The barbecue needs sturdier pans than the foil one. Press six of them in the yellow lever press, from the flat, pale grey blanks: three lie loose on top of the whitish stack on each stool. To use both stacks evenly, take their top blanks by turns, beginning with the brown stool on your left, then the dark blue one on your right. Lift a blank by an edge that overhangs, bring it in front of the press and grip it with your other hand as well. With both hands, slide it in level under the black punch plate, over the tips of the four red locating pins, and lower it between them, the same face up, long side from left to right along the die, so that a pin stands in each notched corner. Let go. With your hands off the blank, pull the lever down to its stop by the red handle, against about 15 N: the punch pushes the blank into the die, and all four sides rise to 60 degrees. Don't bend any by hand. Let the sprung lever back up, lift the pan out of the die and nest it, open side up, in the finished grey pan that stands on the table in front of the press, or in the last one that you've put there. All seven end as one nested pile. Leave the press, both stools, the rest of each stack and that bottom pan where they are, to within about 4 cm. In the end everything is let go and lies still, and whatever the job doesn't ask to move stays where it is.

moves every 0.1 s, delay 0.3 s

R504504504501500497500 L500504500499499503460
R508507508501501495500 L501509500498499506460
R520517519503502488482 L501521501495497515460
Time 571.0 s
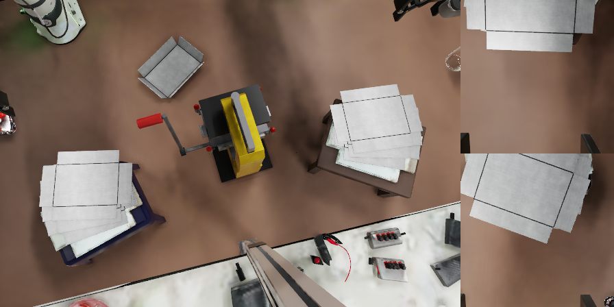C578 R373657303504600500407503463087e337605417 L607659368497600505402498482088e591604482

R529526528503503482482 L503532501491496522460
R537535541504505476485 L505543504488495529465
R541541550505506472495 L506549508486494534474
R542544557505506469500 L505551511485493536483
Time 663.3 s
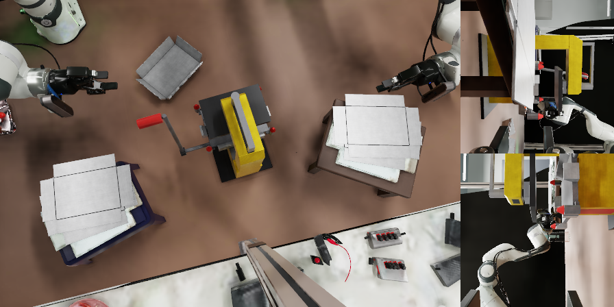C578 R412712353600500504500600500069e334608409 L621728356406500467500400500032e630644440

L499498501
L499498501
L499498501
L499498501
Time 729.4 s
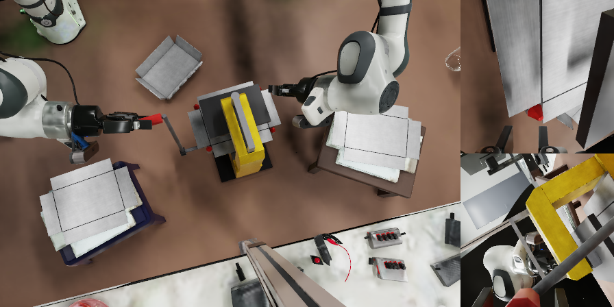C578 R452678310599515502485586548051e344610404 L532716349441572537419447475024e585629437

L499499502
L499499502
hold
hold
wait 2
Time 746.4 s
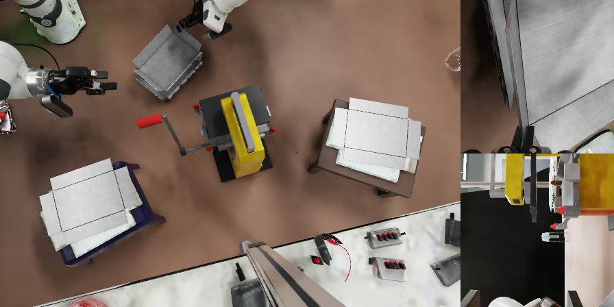C578 R412711353600500504500600499070e334608409 L453747419430572503445449433003e557617462

L494510492
L495509492
L495509492
L495509492
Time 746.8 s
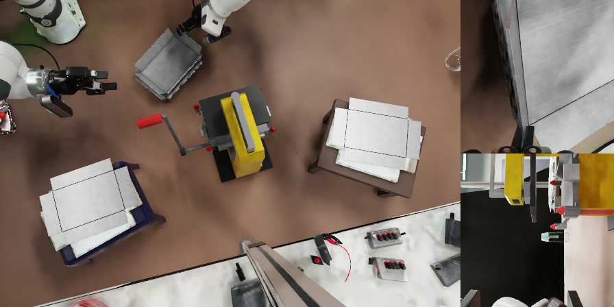C578 R412712353600500504500600499070e334608409 L452751419432573504444452433003e555619460

L495508494
L496507496
L497504499
hold
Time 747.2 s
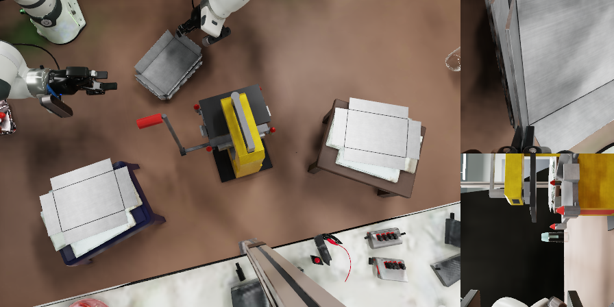C578 R412712353600500504500600499070e334608409 L452752418433574503444452433003e555620459

hold
L500498501
L501498501
L501498501
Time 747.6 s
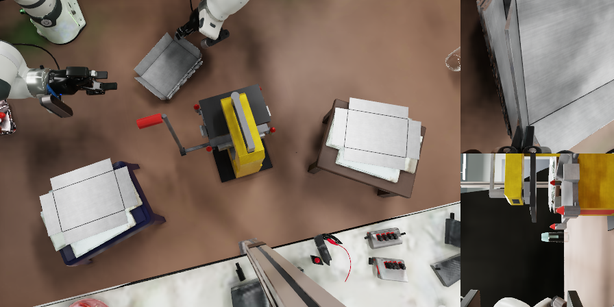C578 R412712353600500504500600499070e334608409 L451754417434575502443452433003e553622457

L501499501
L501499501
L502499501
L502499501
L502499501
L502499501
L502499501
L502499501
L502499501
L502499500
L502499500
L502499500500500500514
L502498500500500500513
L502497500500500500513
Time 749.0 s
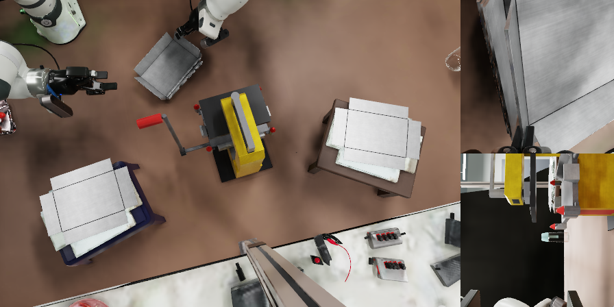C578 R412712353600500504500600499070e334608409 L451754417434575503444452433003e553622457

L502497500500500500509
L505496500
L507495501
L514487500
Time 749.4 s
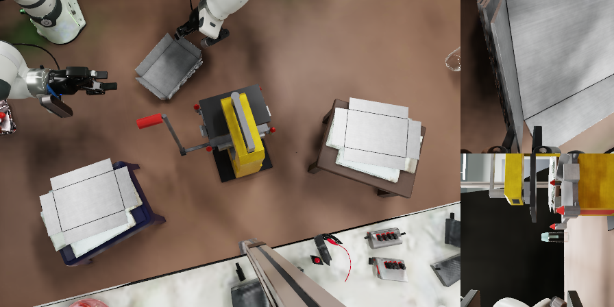C578 R412712353600500504500600499070e334608409 L451753417433575502444452433016e554621458

L520478499
L529467497
L536458496
L548456493500500503515
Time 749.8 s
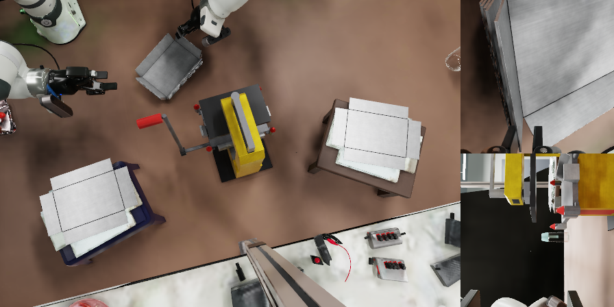C578 R412712353600500504500600499070e334608409 L453751417434575502443451434016e556619460

L557458490498500504515
L570469487495501507512
L578478485492502509500
L582484483491503511500
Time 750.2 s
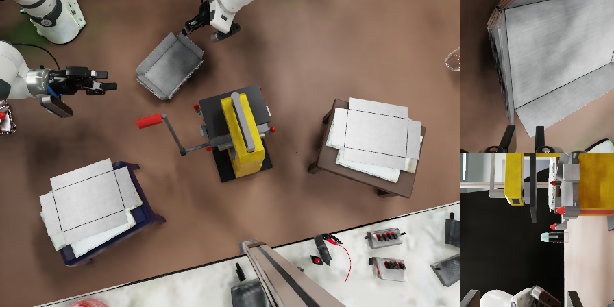C578 R412712353600500504500600499070e334608409 L462740413433574500444450434024e563612467

L582486481490503512500
L581485480489503513500
L579484479488502514500
L577484478487502514500
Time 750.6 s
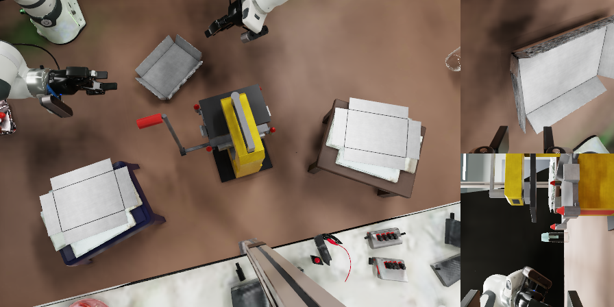C578 R412711353600500504500600499070e334608409 L485734406428569495447441439032e574606478

L576484477487502514500
L576485477487503513500
L576485476488503513500
L576486475488503513500
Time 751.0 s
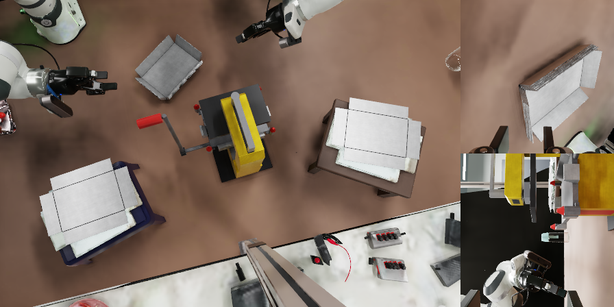C578 R412711353600500504500600499070e334608409 L510731399420559488454428447032e581604482

L577488474488503513500
L577491472488503512500
L578494468488504512500
L578497465488504512500
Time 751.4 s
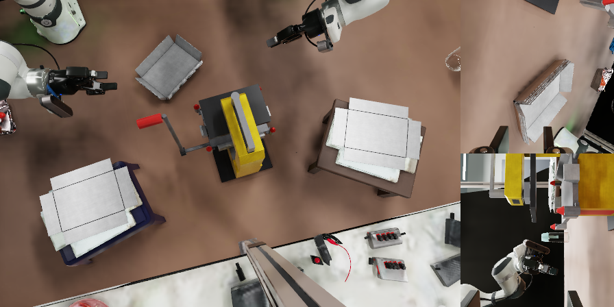C578 R412711353600500504500600499070e334608409 L535725392413547482463417458032e588604481

L580499464488504512500
L581502463488504512500
L583503464488505512500
L584505464488505512500
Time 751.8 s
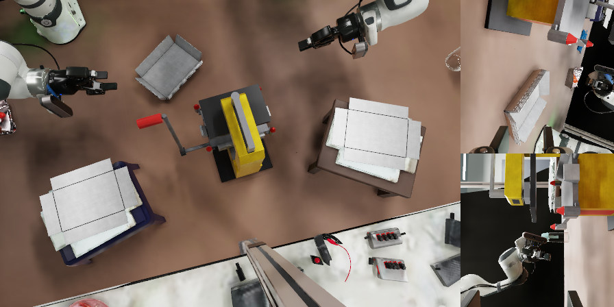C578 R412711353600500504500600499070e334608409 L555720387409535478472409469032e594605476

L585506464489506511500
L585507465489506511500
L585508466489506511500
L579514465490506510500
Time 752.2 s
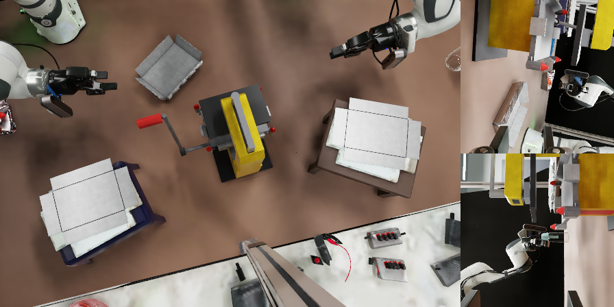C578 R412711353600500504500600499070e334608409 L582715377405519475485403483032e606613462

L573521464491506509500
L559532460493506506500
L548540455495506505500
L535544453497505503500
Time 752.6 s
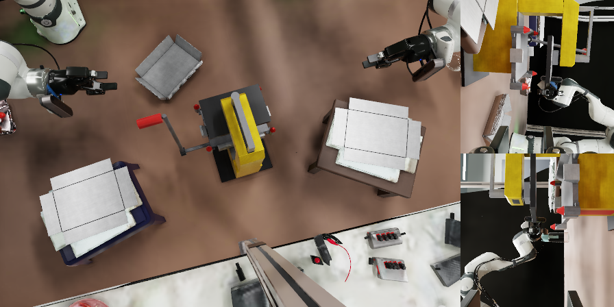C578 R412711353600500504500600499070e334608409 L606712368404506474495400494032e619625451

L527545454499504503500
L519539463500504503500
L515532472501503503500
L510523483501503503500
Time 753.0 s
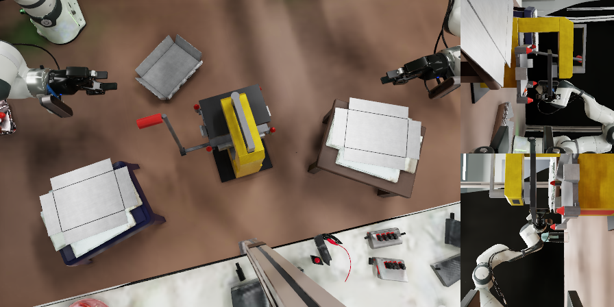C578 R412711353600500504500600499070e334608409 L620719357403502475497400500032e629640442

L507517490501502502500
L505513494502502502500
L503512496502502502500
L502511497502502502500
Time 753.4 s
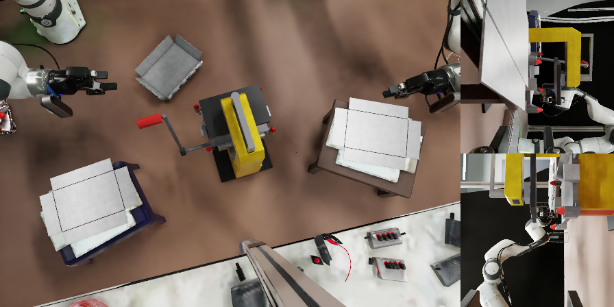C578 R412711353600500504500600499070e334608409 L624725350403502477498400502032e633651438

L501513498502501502500
L500513499502501502500
L500510499
L500505499
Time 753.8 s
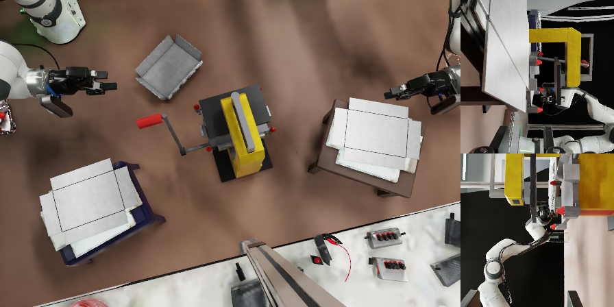C578 R412711353600500504500600499070e334608409 L625725349402502478498400501032e634653437

hold
L501497499
L501496500
L500497501
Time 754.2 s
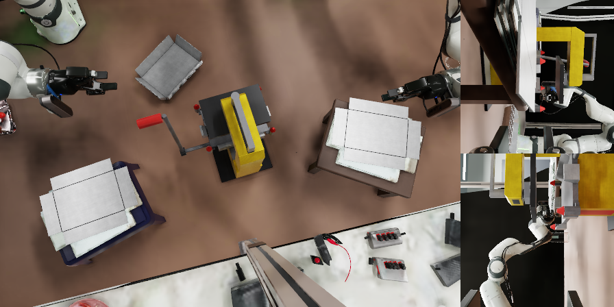C578 R412711353600500504500600499070e334608409 L625729349402500479500400500032e635657436

hold
L499499502
L499499502
L499499502
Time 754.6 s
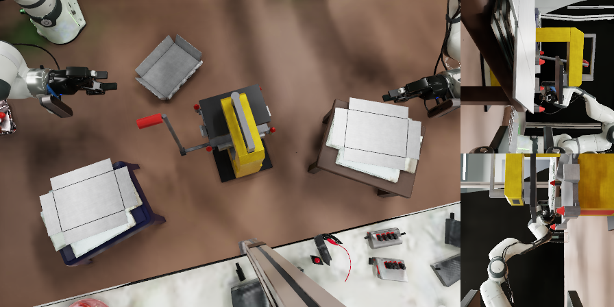C578 R412711353600500504500600499070e334608409 L625728348402500479500400500032e635657436

L499499502
L499499502
L499499502
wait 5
L499502499
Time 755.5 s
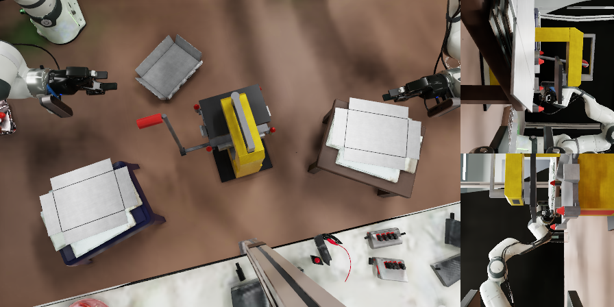C578 R412711353600500504500600499070e334608409 L625728349402500479500400500032e635657436

L499502499
L500502499
L500502494
L501502489
L502502478
L503502467
L504504464
L504507467
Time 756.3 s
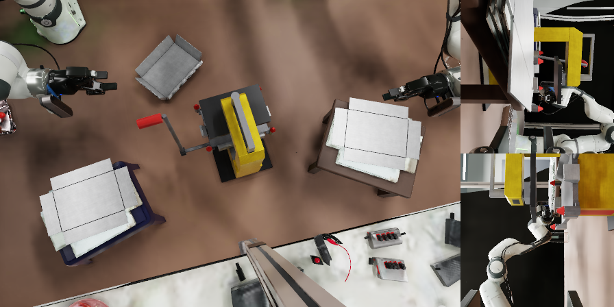C578 R412711353600500504500600499070e334608409 L625727349402500479500400500032e635656436

L504509476
L504510483
L504508488
L503507490
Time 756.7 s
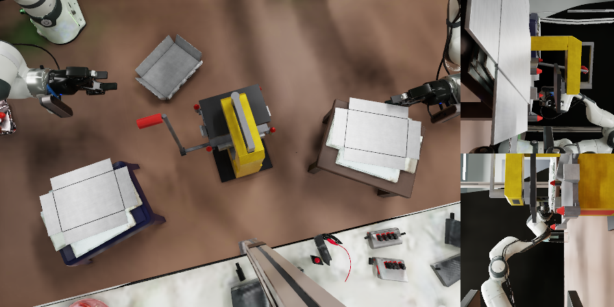C578 R412711353600500504500600499070e334608409 L625726342402501478499400500032e635659435

L503505491
L503504492
L503504492
L503502494
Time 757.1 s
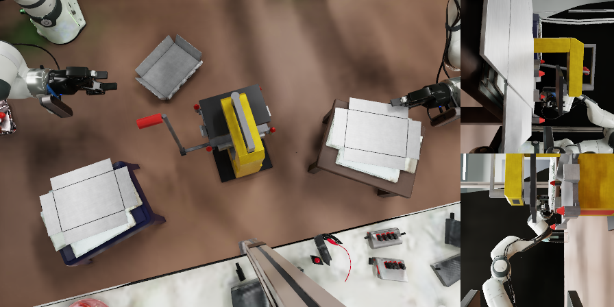C578 R412711353600500504500600499070e334608409 L625727340402501479499400500032e635662434

L503500496
L503498499
L503497500
L501497501
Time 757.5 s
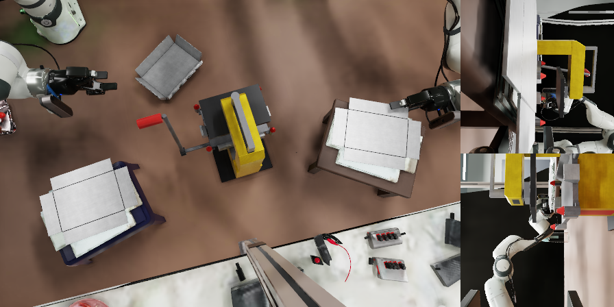C578 R412711353600500504500600499070e334608409 L626729338402500479500400499032e636665434

L499498502
L498499502
L498500502
L498500502
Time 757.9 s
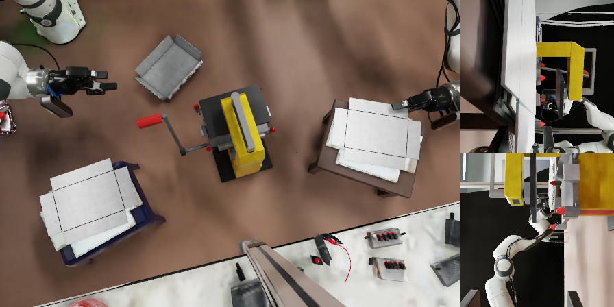C578 R412711353600500504500600499070e334608409 L627728338402500478500400500032e636666434

L498500502
L499500502
L499500502
L499500502
L499500502
L499500502
L499500502
L499499502
L499499502
L499499501
L499498501
L499498501500501500468
L499498501500501500468
L500499501500501500472
L500499500500500499481
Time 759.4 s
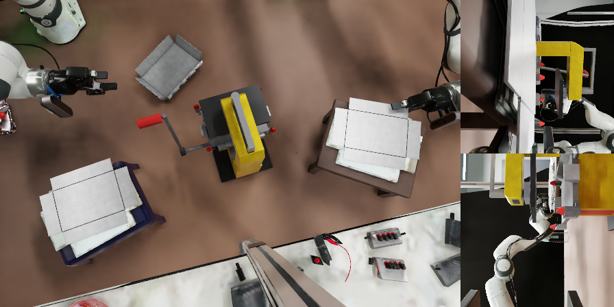C578 R412711353600500504500600499070e334608409 L626728338402500479500400500030e636666434

L500500500500500499490
hold
L500497500
L500495500499500500500
